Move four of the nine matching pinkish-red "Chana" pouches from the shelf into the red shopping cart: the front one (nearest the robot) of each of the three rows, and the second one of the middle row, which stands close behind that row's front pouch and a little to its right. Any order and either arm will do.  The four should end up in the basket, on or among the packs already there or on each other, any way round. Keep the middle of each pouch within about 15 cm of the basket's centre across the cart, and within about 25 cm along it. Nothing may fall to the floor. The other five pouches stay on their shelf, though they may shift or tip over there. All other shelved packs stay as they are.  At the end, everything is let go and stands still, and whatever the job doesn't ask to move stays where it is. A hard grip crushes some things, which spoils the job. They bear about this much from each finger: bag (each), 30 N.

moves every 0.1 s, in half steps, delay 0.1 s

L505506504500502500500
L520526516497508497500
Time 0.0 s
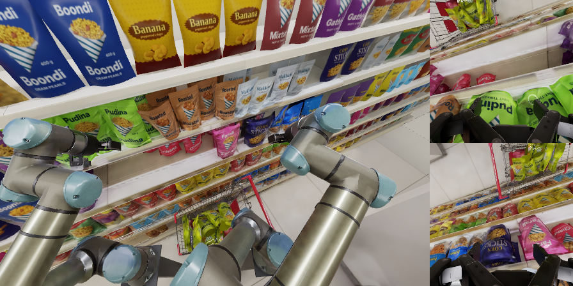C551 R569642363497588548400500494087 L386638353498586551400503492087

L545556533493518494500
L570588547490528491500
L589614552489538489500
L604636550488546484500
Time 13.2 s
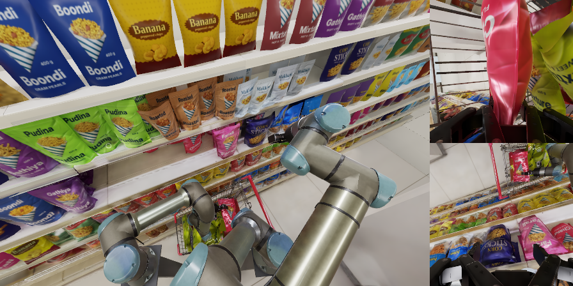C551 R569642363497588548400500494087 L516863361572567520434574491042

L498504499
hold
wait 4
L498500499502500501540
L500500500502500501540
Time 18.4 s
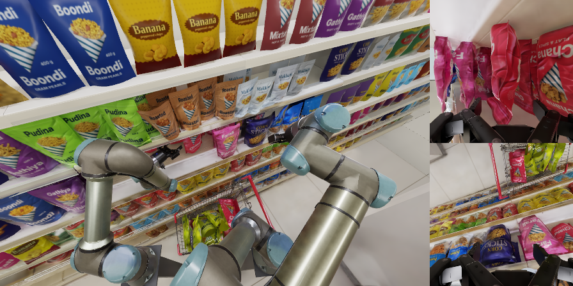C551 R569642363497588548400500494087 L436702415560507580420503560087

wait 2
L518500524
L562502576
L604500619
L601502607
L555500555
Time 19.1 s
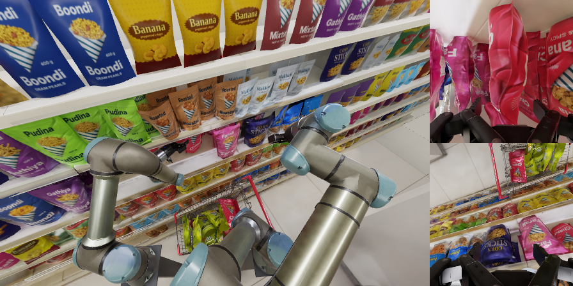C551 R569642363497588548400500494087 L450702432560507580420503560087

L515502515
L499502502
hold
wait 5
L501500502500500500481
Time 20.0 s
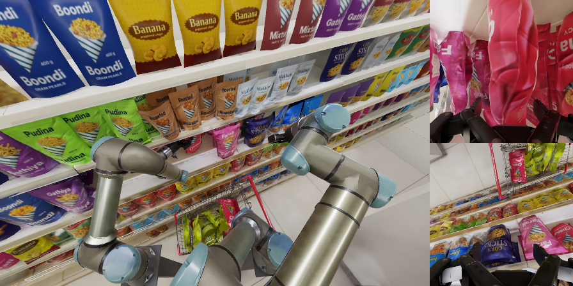C551 R569642363497588548400500494087 L452702434560507580420503560087

L502500507500500500481
L504500509500500500481
L504502507
L501502502500500500460
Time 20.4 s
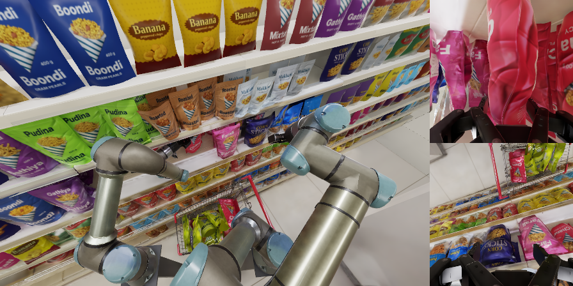C551 R569642363497588548400500494087 L452702435560507580420503560068

L502500501500500500460
L500498500500500500460
L500498500500500500460
L500498500500500500460
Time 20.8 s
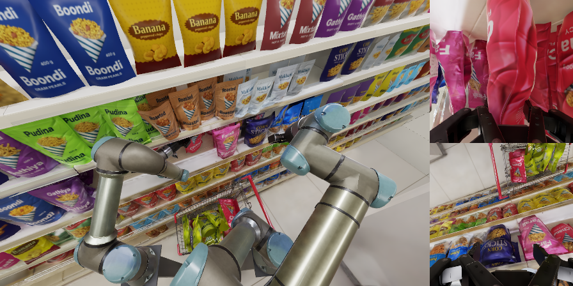C551 R569642363497588548400500494087 L453702435560507580420504560054

L500498500500500500460
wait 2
L500484500505500495490
L500470500510500493490
L500474500510500493490
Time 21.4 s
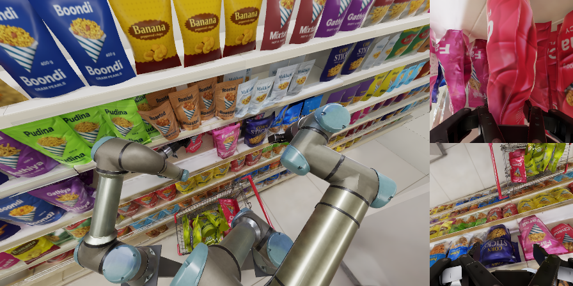C551 R569642363497588548400500494087 L453700435560503580420504560053

L500492500
hold
hold
hold
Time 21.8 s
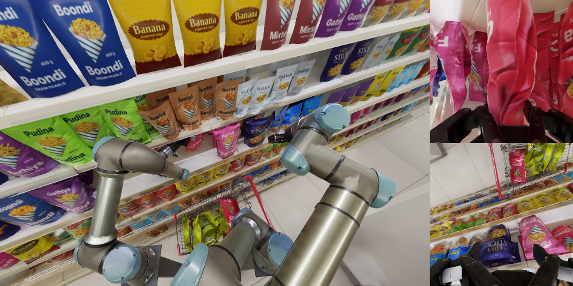C551 R569642363497588548400500494087 L453699435560501580420504560053

L502502494496500499490
L507502477490500491490
L511504453480500482490
L514500429473502472490
L512502412466502467490
L512500399461500462490
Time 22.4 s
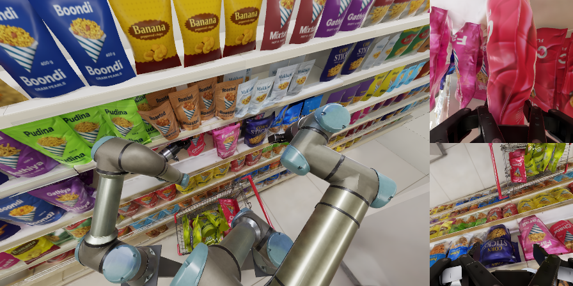C551 R569642363497588548400500494087 L454700426561505579422521559053

L509500393459498461490
L506496391459498461490
L500496398462498464490
L496494412467498470490
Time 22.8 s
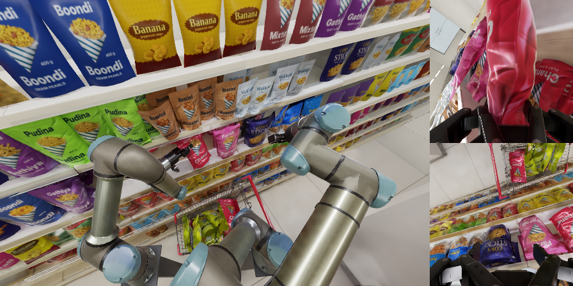C551 R569642363497588548400500494087 L456700404562511577432557546053

L494496432474498476490
L496496455483500485490
L499498481494500492490
L500498494
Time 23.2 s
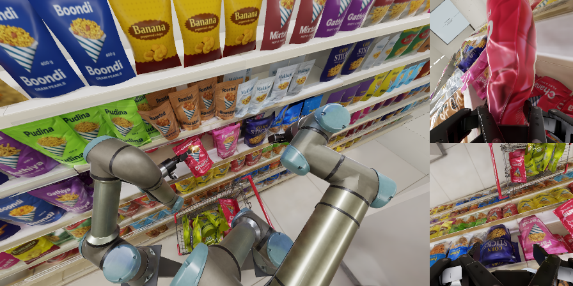C551 R569642363497588548400500494087 L455700395563513576439570538053

hold
hold
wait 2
L524532482491506502490
L577610432473520507490
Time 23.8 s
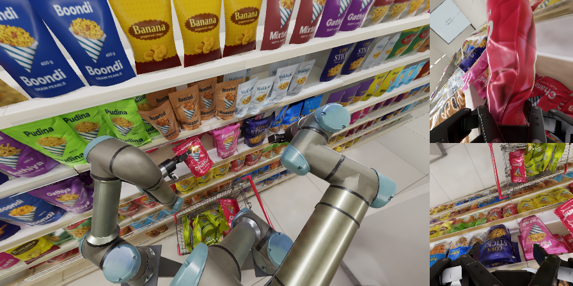C551 R569642363497588548400500494087 L456700394564514576439570538053

L632702354450540515490
L601660379459532511490
L593674339454536516490
L575680307448540521490
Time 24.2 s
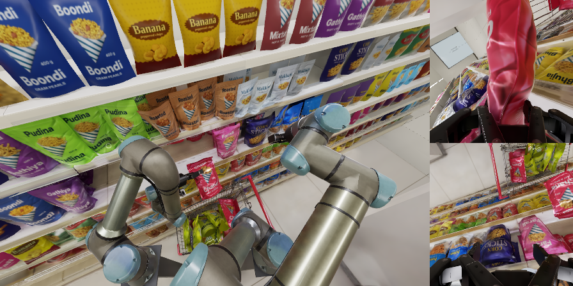C551 R569642363497588548400500494087 L473728374574534557441574532053

L564658325455536521490
L528612356464526517490
L512570399478518512490
L509562415480516511490
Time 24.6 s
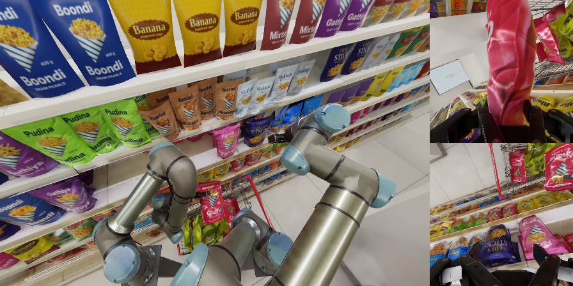C551 R569642363497588548400500494087 L483756341578557526437574524053

L502512480495504503490
hold
hold
hold
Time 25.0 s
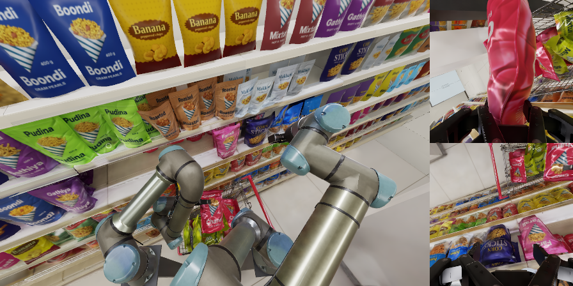C551 R569642363497588548400500494087 L483758338577559524437574523053

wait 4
L498522506499500504490
L492578523495498511490
L477660539488494520490
L456732546482492528490
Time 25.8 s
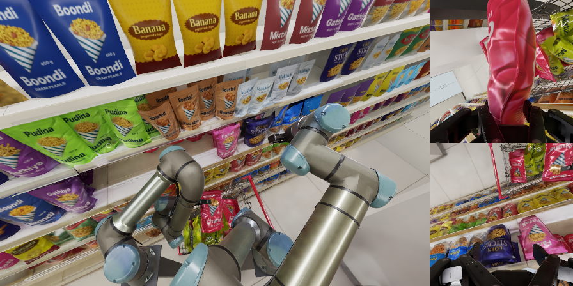C551 R569642363497588548400500494087 L482770342574564523432571520053

L431782537476492533490
L411802521474492532490
L436696505482496520490
L430684489482496518490
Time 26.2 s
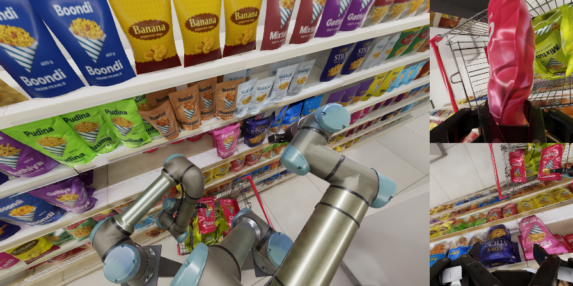C551 R569642363497588548400500494087 L471815347560578517420560508053

L424680476481496517490
L405714467478494521490
L436634469484496512490
L469560483492498506490
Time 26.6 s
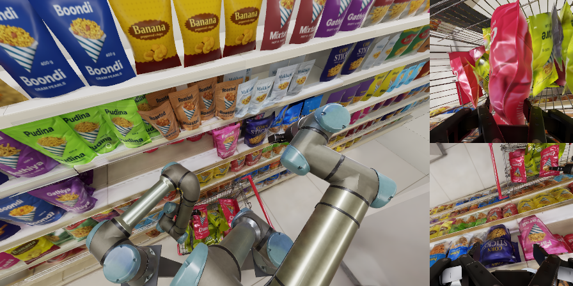C551 R569642363497588548400500494087 L456850342550586508414550499053

L491516493
hold
hold
hold
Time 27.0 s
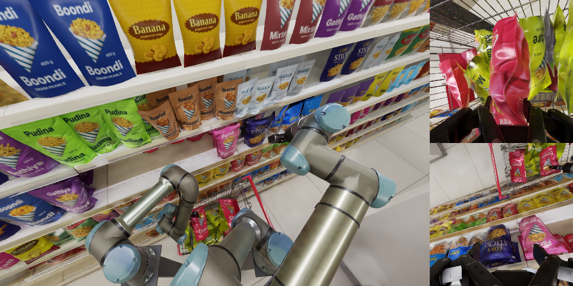C551 R569642363497588548400500494087 L455851342550587507413550498052

L500504500
L500506500
L498508499
L499506498
L499506498
L500506500
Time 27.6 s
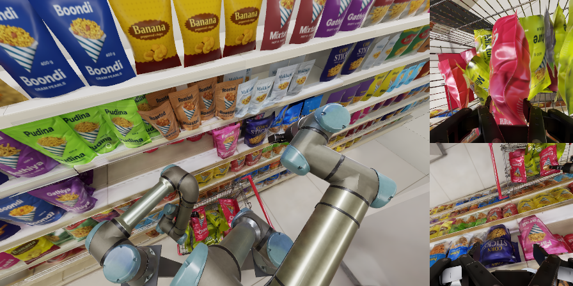C551 R569642363497588548400500494087 L455852342549587507413550498052

L500506500
L500506500
L498506499
L500506500
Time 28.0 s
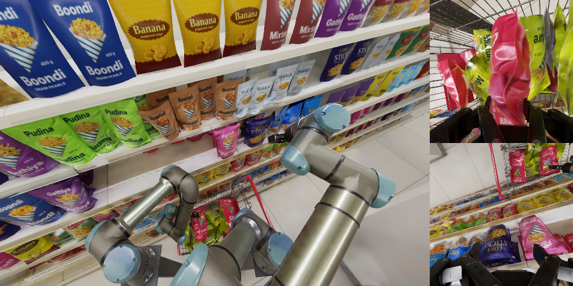C551 R569642363497588548400500494087 L455853342550587507413550498052

L498508499
L498508499
L498508499
L498506499
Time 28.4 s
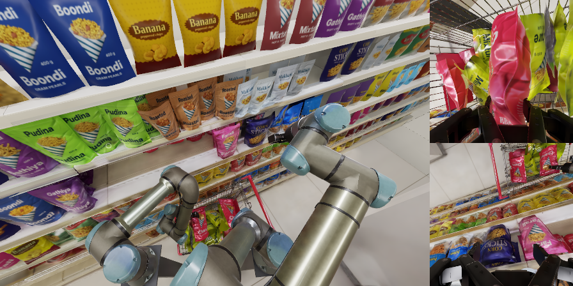C551 R569642363497588548400500494087 L455854342550587507413550498052

L498506499
L500506500
L500508500
L501506498
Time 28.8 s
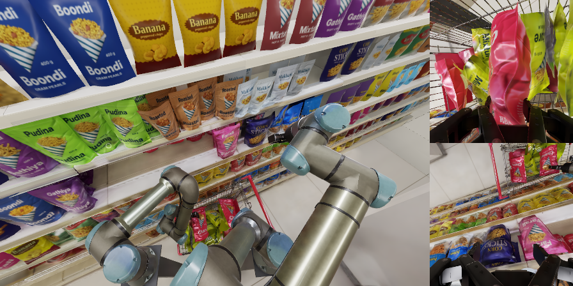C551 R569642363497588548400500494087 L455855342550587507413550498052

L499506498
L500500500
L500500500
hold
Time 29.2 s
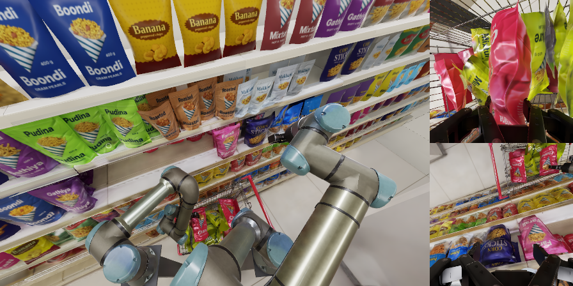C551 R569642363497588548400500494087 L455856342549587507413550498052

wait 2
L500498500500500500535
L500498500500500500535
L500498500500500500535
L502498501500500500528
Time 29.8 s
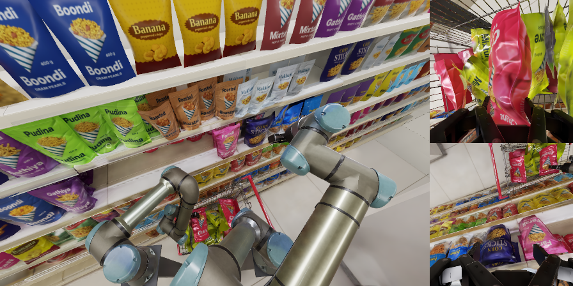C551 R569642363497588548400500494087 L455856341549587507413550498066

L484462500500500500515
L466428497
L450392494
L452384493
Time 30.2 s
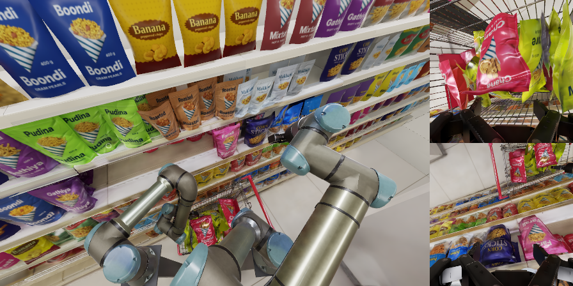C551 R569642363497588548400500494087 L451848341549587507413549497087

L470422496
L490468499
L500502500
hold
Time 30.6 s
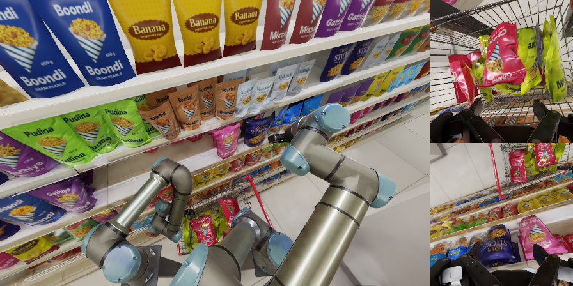C551 R569642363497588548400500494087 L446835340549587507413550498087

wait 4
L506488510504502499500
L522458533514506502500
L546410567527512501500
L570360592541518503500
L585318603551522502500
L595282597557524504500
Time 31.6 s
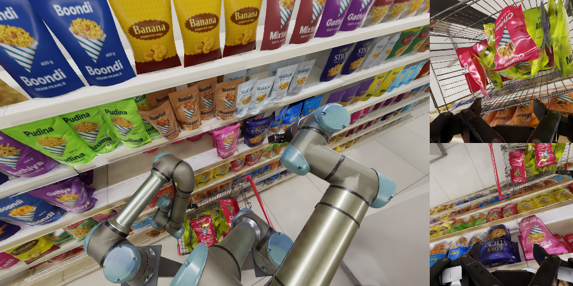C551 R569642363497588548400500494087 L455818352549585518413548514087

L595260583560524500500
L589248560561522498500
L577252538559518496500
L560270517554514494500
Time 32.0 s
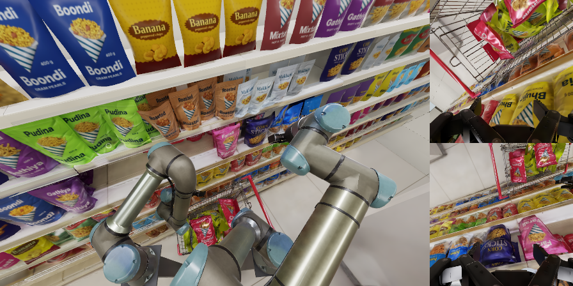C551 R569642363497588548400500494087 L473769367554571544418535545087

L541302503543510494500
L524348494533508495500
L514404494519504497500
L505460495509502498500
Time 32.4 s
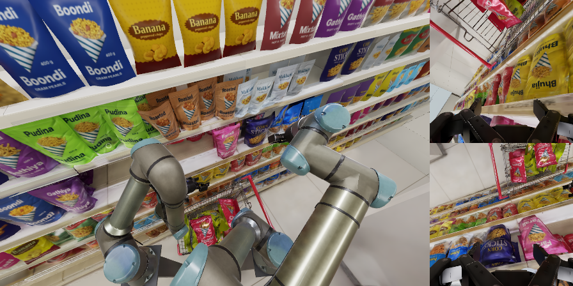C551 R569642363497588548400500494087 L478742367559559555421526556087

L501488498
hold
hold
hold
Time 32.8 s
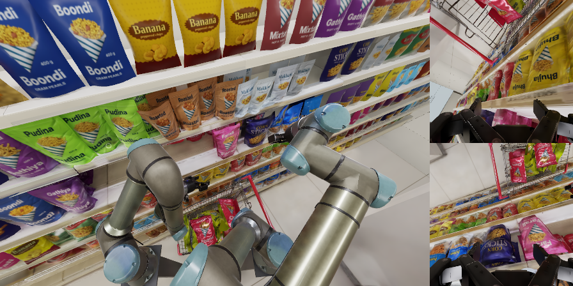C551 R569642363497588548400500494087 L479738367560557556422525557087

hold
L498498508502498499500
L493492533504496495500
L482480570507492490500
L466466607513490485500
L443454636518488480500
L414442657524486480500
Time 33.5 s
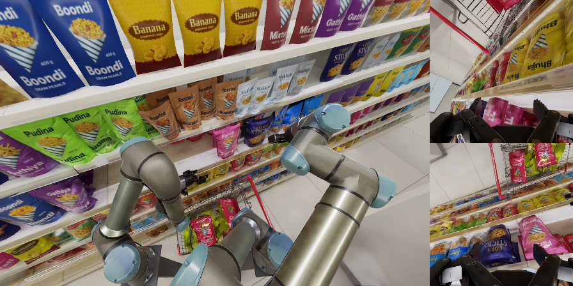C551 R569642363497588548400500494087 L475734381560550562421528555087

L384430669528484481500
L353420668533482484500
L325414658537482487500
L303414638540484492500
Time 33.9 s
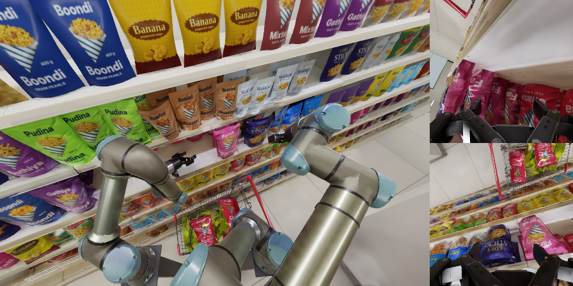C551 R569642363497588548400500494087 L448719415557527578418526551087

L295414615538484498500
L303422586535484502500
L326434559530486504500
L363452536524490505500
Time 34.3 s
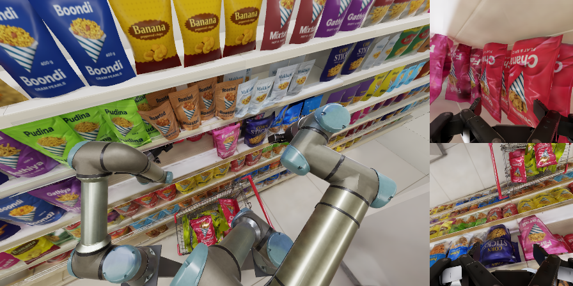C551 R569642363497588548400500494087 L416705431550509586414517548087

L411470521513494504500
L462488508506498502500
L491500502
hold
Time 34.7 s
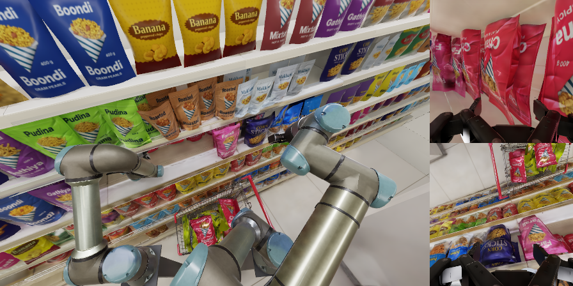C551 R569642363497588548400500494087 L401700435547503588412511546087

hold
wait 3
L520500539
L561500607500502500500
L581500633
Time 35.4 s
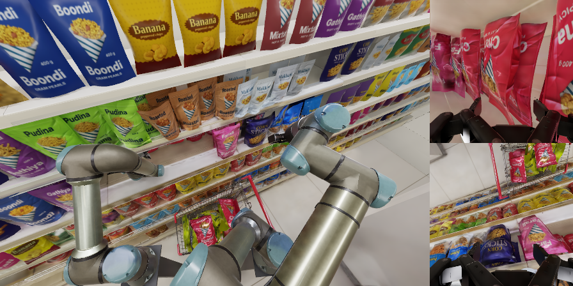C551 R569642363497588548400500494087 L404700439547503588412511547087

L557502585
L518502524
hold
hold
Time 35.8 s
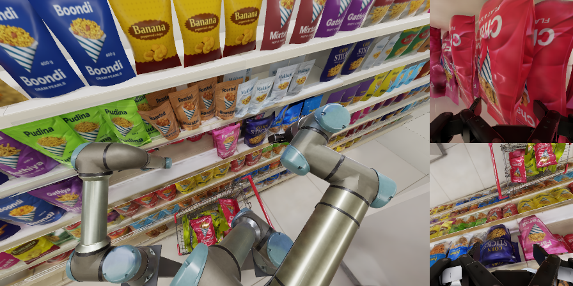C551 R569642363497588548400500494087 L412700452548503588412510547087

hold
L524500480500512500500
L566500442500534500500
L582498423500542500500
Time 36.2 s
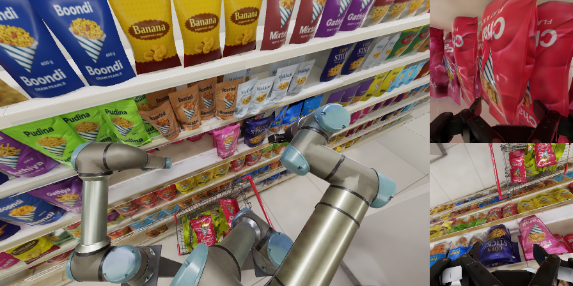C551 R569642363497588548400500494087 L417700449554503584416511554087

L552496448500528500500
L515496483500508500500
hold
hold
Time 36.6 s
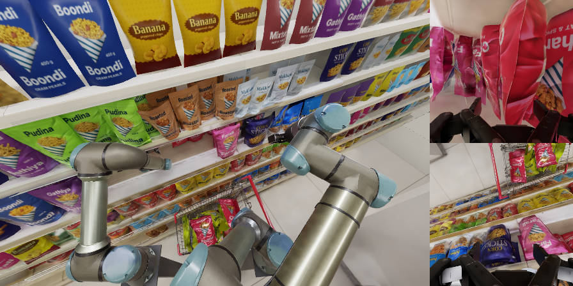C551 R569642363497588548400500494087 L423700442564503577424511564087

hold
hold
L502498507500498500480
L504498514500498500480
L505498520500498500481
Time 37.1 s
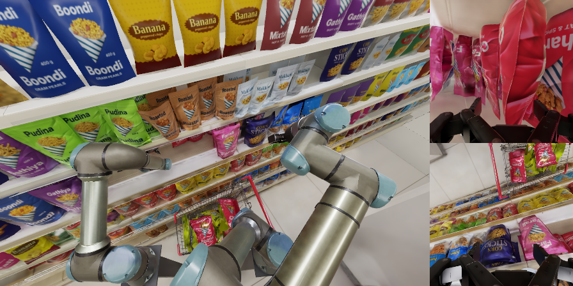C551 R569642363497588548400500494087 L423700443564503577423511563078

L503500518500498500500
L504504516
L504504514
L504504514500498500500
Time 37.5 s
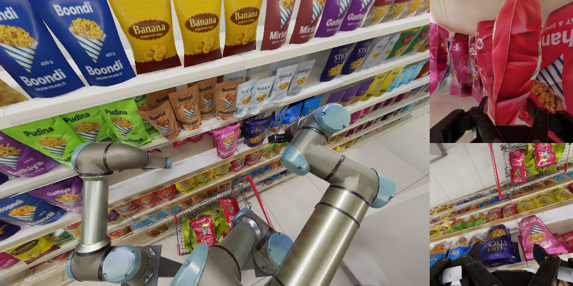C551 R569642363497588548400500494087 L424699446563503578422511562067

L503504511
L503504511
L502504509
L502504507500498500460
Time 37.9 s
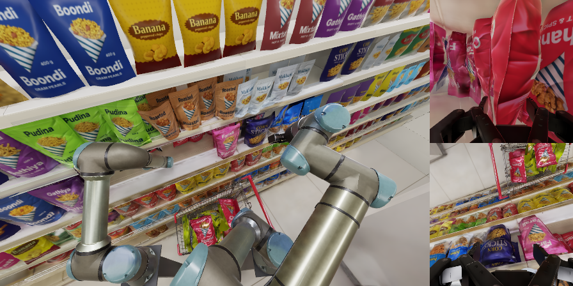C551 R569642363497588548400500494087 L425699448562503578422511561067

L501504502500498500460
L502504501500498500460
L500504500500500500460
L500504500500500500460
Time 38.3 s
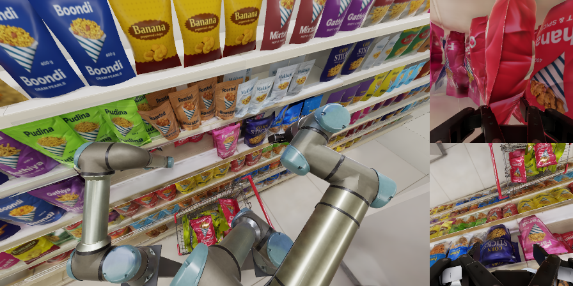C551 R569642363497588548400500494087 L425700448561503579421510561046

L500502500500500500460
L500502500500500500460
hold
L500488500503500497490
L500474500508500494490
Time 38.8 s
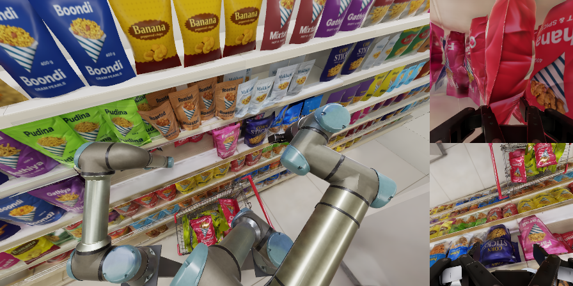C551 R569642363497588548400500494087 L425700448561502579421510561046

L500474500508500494490
L500488500
hold
hold
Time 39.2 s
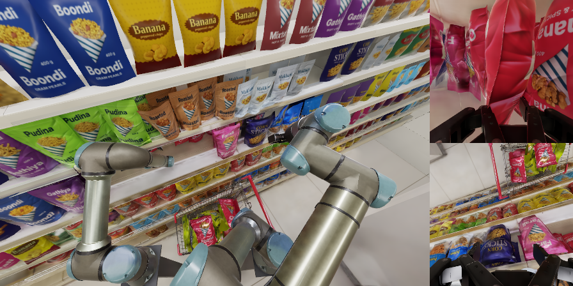C551 R569642363497588548400500494087 L425696448561498579422510561046

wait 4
L478500475
L440502425
L426500402
L452496435
L487496480
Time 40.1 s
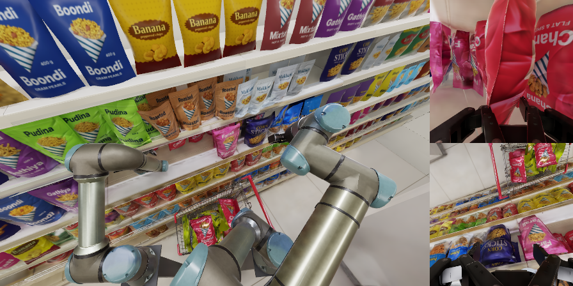C551 R569642363497588548400500494087 L415697436561498579422511561046

hold
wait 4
L502498499498500499490
L512500495495502496490
L528500489490504491490
